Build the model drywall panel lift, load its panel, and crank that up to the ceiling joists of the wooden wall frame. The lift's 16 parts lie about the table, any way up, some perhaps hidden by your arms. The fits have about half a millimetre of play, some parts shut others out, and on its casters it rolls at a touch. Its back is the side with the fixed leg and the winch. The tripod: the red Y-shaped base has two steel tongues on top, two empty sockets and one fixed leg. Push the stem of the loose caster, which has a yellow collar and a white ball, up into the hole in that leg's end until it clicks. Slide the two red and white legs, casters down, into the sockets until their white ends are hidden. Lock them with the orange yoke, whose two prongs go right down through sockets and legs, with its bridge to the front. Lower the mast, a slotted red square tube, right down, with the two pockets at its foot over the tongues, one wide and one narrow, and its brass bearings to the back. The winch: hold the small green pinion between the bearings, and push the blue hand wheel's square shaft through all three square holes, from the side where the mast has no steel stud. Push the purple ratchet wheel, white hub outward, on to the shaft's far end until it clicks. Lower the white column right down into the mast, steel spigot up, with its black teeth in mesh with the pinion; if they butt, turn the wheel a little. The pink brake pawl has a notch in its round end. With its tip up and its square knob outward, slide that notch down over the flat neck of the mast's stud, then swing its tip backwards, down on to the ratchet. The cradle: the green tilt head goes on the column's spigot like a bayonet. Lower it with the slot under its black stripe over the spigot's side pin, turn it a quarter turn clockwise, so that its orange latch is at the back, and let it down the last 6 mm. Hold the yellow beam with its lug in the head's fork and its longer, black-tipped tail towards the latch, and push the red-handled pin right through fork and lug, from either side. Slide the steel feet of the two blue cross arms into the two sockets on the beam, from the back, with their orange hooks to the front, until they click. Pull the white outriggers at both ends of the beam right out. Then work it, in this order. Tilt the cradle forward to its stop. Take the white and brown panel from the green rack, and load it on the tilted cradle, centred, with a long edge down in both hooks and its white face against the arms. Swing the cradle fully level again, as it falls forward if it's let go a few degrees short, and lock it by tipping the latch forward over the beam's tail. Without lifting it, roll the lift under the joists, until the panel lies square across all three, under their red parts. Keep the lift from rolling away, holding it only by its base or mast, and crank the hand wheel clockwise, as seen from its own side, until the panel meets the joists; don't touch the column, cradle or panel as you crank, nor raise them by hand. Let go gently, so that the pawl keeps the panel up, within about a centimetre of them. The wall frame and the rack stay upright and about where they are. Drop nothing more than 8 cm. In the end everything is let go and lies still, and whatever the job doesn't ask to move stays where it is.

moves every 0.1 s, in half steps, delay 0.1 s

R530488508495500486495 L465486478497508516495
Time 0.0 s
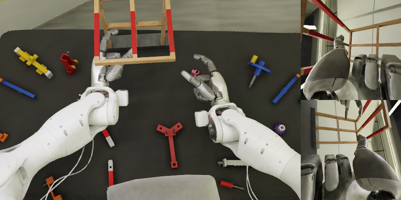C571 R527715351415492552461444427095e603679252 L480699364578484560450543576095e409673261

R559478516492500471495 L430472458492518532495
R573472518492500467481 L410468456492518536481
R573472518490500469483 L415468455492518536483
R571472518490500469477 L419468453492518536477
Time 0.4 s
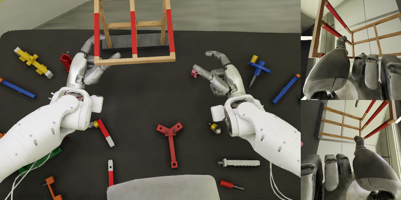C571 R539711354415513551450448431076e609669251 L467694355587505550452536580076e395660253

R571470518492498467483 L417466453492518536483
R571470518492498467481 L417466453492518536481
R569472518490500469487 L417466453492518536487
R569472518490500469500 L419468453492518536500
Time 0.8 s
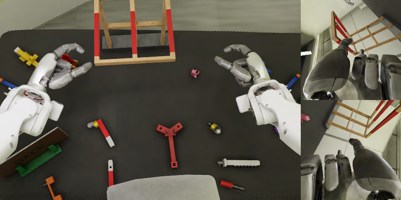C571 R552706357420534549441455433046e614659249 L452688346588529537455529584046e385649239

R571472518492500469500 L421468453492520536500
R539484510495500482500 L454480473497510520500
R508494502 L486494495
hold
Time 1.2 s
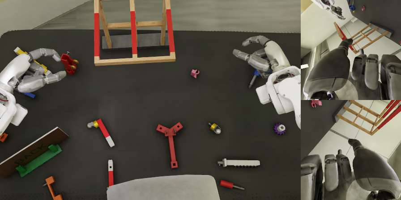C571 R565701360428552546432464436040e616652247 L437682337583550525459524588040e381644226

hold
hold
R492526465501494490500
R486554431501490480500
R491562423499490478500
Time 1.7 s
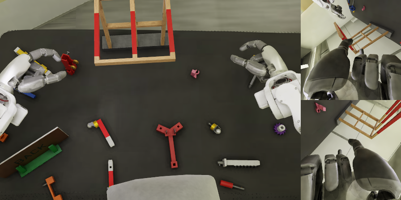C571 R564703357429554545433466434040e617652246 L437682337583550525459524588040e381644226

R491560425499490476500
R489558423501490476500
R489560423501490478500
R489560423499490478500
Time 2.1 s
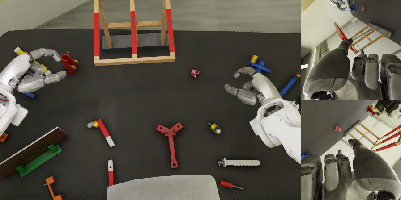C571 R561716340436567539434479428040e621652240 L437682337583550525459524588040e381644226

R487560423499490476500
R489560425501490476500
R487560423499490478500
R487560423499490478500
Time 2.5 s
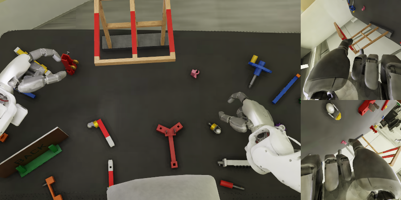C571 R558730323447577535437491423040e622653237 L437682337583550525459524588040e381644226

R487560423499490478500
R493532457499494488500e493498514
R496506492e495494510
hold
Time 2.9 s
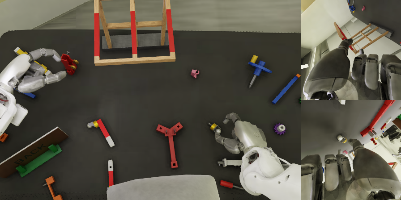C571 R556741309456584531441499419040e621654238 L437682337583550525459524588040e381644226

hold
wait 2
R496508502
R494514504502496500500
R492514506
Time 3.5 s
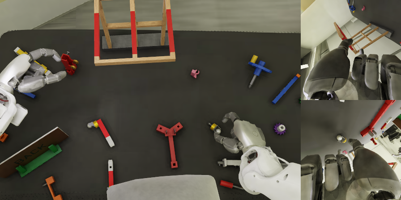C571 R555741310456584531442499419040e621654239 L437682337583550525459524588040e381644226

R494514506
R494512504500498500500
R494508504
R494508504500498502500
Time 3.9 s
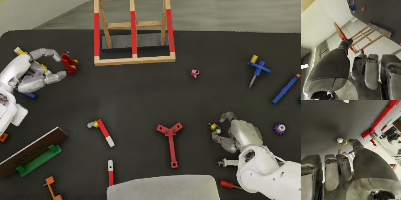C571 R554744311456584531444500417040e619656242 L437682337583550525459524588040e381644226

R496508504
R496508504
R496508502500498500500
R496506502
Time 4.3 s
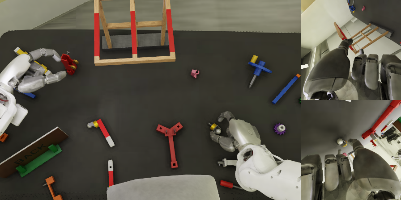C571 R553746312455584530445500417040e618657243 L437682337583550525459524588040e381644226

R496506502
R496506502
R496506502
R496506502
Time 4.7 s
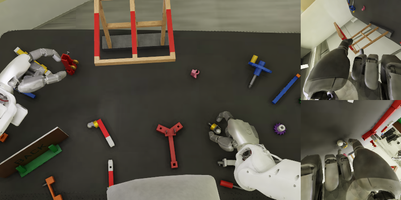C571 R552747312455584530445500416040e618658244 L437682337583550525459524588040e381644226

R496506502
R498504502
R498504502
R496506504500498500500
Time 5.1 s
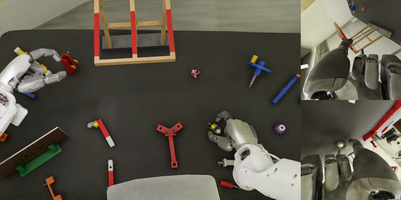C571 R552748313455584530445500416040e617659245 L437682337583550525459524588040e381644226

R496506502
R498502500500500500489
R500500500500500500489
hold
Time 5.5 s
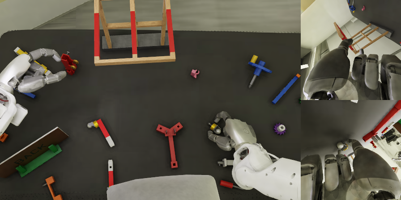C571 R551749313455584530446500416032e616659246 L437682337583550525459524588040e381644226

hold
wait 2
R500500500500500500496
R500502500
hold
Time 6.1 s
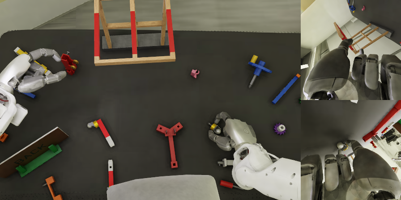C571 R551749313455584530446500416027e616659246 L437682337583550525459524588040e381644226

hold
R498500500500500502475
R500500500500500502475
R500500500500500500483
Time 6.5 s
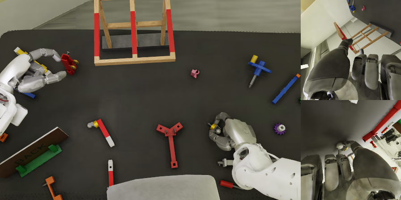C571 R551749313454584529446500416020e616659246 L437682337583550525459524588040e381644226

R500500500500500500483
R500500500500500500483
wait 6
R498478502 L508506500496500498500
R496456506502500502490 L516512499492500498500
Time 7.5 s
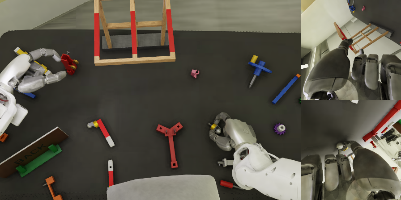C571 R551749313454584529446500416020e617659246 L437682337583550525459524588040e381644226

R489460513506498504490 L540524498486498493500
R483470517506496506490 L560536498479498491500
R475480521507496510490 L576548497473498488500
R470488524509496513490 L588556497469498486500
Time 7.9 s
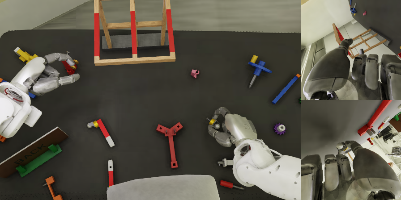C571 R548741316450581531448501415020e617657245 L447689337585548520459538583040e383645232

R470492524509494513490 L592558496467498484500
R470492524509494513490 L592558496467496484500
R469492522509496511490 L592558496467498486500
R469492522509496511490 L590558495467498486500
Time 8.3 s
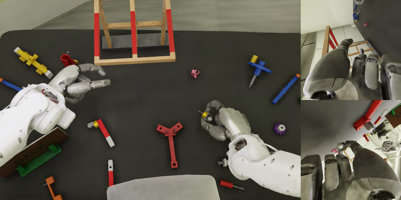C571 R541739321441573535451502413020e615660247 L467701336590542511463562569040e388649245

R470490524509494513490e490528503 L592558498467496486500
R470490524509494513490e490532499 L592558498467498486500
R471492522509496513490 L594558496467498484500
R470494524507496512490 L592558496467496484500
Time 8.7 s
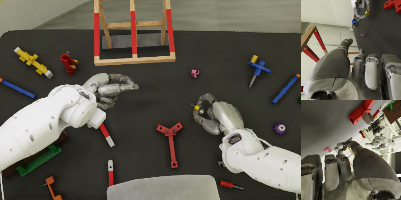C571 R535737327434565538454504411020e612666249 L486714336594533503470581550040e398655258

R468492524507494510490 L593558494467498486500
R469490522509494511490 L593556494469498486500e571528550
R468492524509496513490e482536501 L594556496469498484500e577528547
R468492524509496513490e480540499 L594556496467498484500
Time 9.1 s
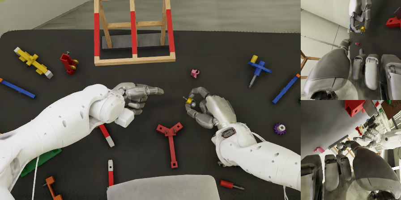C571 R529735331428557539457506410020e609669251 L503726335597524500477593530040e410661267

R481498509506496506490 L557532493480500493500
R496500502 L514506497
hold
hold
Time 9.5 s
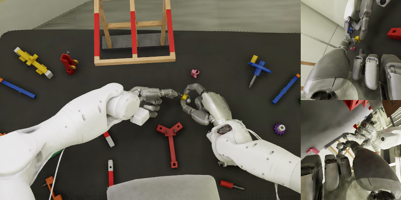C571 R525734334424551540458508410020e606674251 L515733335598517497483597516040e421667272

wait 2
L508500498
L516502499
L516504501
L514502501
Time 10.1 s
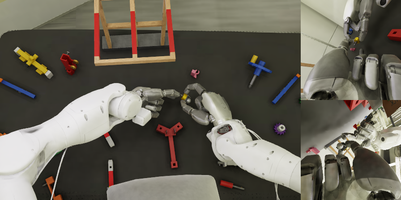C571 R525734334424551540458508410020e606674251 L517733334598518497483597516040e422667272

L512502501500498502500e513486511
L510502501e513482513
L510500501
L510500501
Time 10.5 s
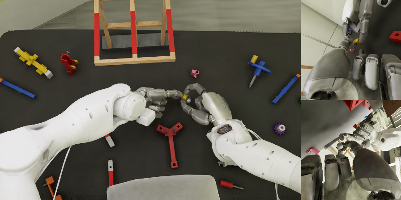C571 R525734334424551540458508410020e606674251 L520733334598519498482597516040e425665274

L508500502
L508500502
L508502500
L508502500e511488509
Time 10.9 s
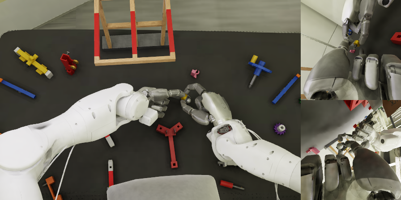C571 R525734334424551540458508410020e606674251 L521734335598519498482597516040e426665275

L508500500e511484509
L506498500
L506500500
L506502500
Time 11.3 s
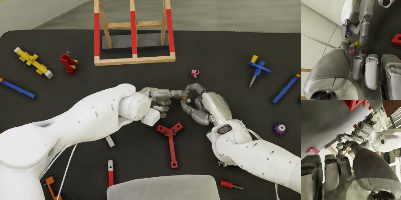C571 R525734334424551540458508410020e606674251 L523734334598519498482597516040e428664276

L506502500
L508500500
L508500500
L504500502500500500480e508490504
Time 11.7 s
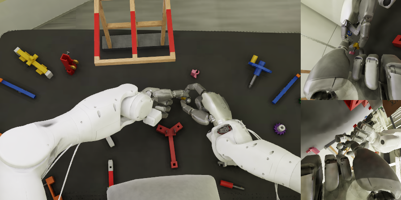C571 R525734334424551540458508410020e606674251 L524734334598519498482597516040e429664276

L502500502500500500480e506490504
L500500500500500500495
hold
hold
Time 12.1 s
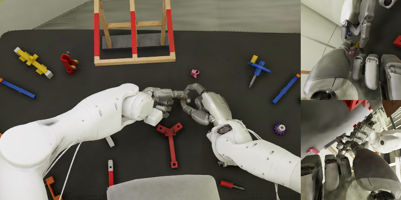C571 R525734334424551540458508409020e606674251 L525734335598519498482597516021e430663277

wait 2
L500500500500500502480
L500500500500500502480
L500500500500500500483
L500500500500500500483
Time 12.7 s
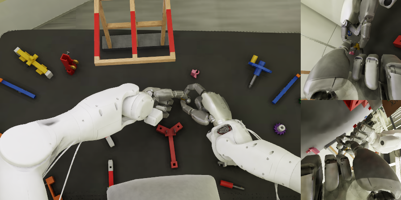C571 R525734334424551540458508409019e606674251 L525734335598519498482597516020e430663277

L500500500500500500483
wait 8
R500500500500500500518
R500500500500500500518
R500500500500500500512
hold
hold
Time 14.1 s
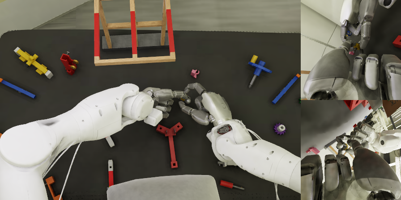C571 R525734334424551540458508410031e606674251 L525734334598519498482597515020e430663277

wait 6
R512492493
R525484485
R531480486
R533478484
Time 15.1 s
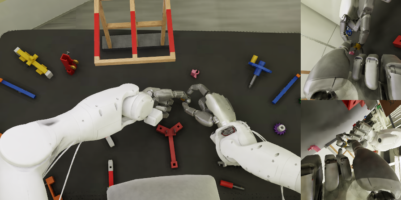C571 R528732333424551540458508410031e608673249 L525734334598519498482597515020e430663277

R521488491
R506498498
hold
hold
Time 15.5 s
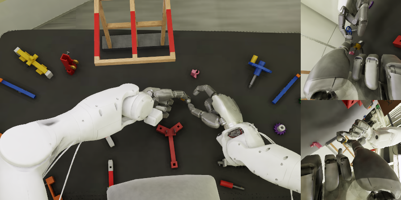C571 R532730331424551540458508410031e612670246 L525734334598519498482597515020e430663277

R506500492509484485500 L494498502502502498490
R513500483518466471500 L490496503504502496490
R517500483520462467500 L488496503502502496490
R513500483520464467500 L488496501502502494490
R509502481518462467500 L486496503502502494490
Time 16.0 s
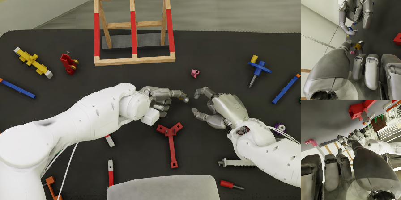C571 R534730327427563529484526405031e614666246 L522733335599516497485597518020e429663276

R505504478516462467500 L486496503502502496490
R499502476516462469500 L486496503504502496490
R494502474516460469500 L488496501504502494490
R488502473516458469500 L488496501502502494490
